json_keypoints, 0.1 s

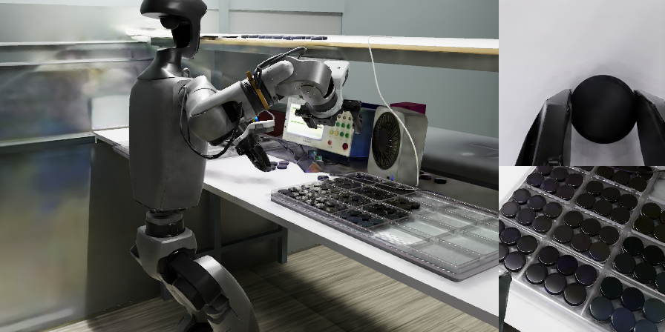R 162 -352 208, 70 37 -61, 46 -89 -2, 82. L 264 2 39, 34 -55 -76, -84 -54 1, 29. Camera -549 -1061 390, 56 79 -25, 81 -58 0
{"right": {"points": [78.2, -396.5, 281.4, 139.1, -306.6, 209.3, 185.5, -397.2, 207.4]}, "left": {"points": [223.0, 68.3, 130.3, 243.4, -11.2, 39.5, 284.3, 14.9, 38.8]}}

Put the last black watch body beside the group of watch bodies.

{"right": {"points": [78.3, -396.4, 281.5, 139.1, -306.5, 209.4, 185.7, -397.0, 207.5]}, "left": {"points": [249.7, 119.5, 133.5, 282.7, 44.1, 44.2, 312.8, 67.5, 43.6]}}
